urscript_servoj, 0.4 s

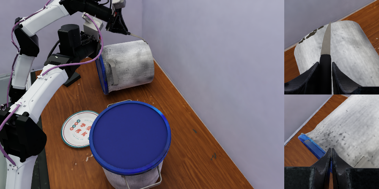R joints 51 133 137 -15 7 15, 435 210 299, 71 68 -20, 64 -74 -22, 0. L joints -2 125 144 -49 19 22, 572 253 318, 82 -35 -45, -46 -87 -16, 17. Camera 319 -508 786, 26 60 -75, 92 -40 0
servoj([0.8945, 2.3202, 2.3824, -0.2627, 0.1149, 0.2594]) # right
rq_move(255) # right
servoj([-0.0364, 2.1774, 2.5174, -0.8495, 0.3252, 0.3767]) # left
rq_move(203) # left

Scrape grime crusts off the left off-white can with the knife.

servoj([0.9011, 2.3250, 2.3971, -0.2689, 0.1222, 0.2595]) # right
servoj([-0.0336, 2.1749, 2.5130, -0.8443, 0.3433, 0.3785]) # left
rq_move(255) # left
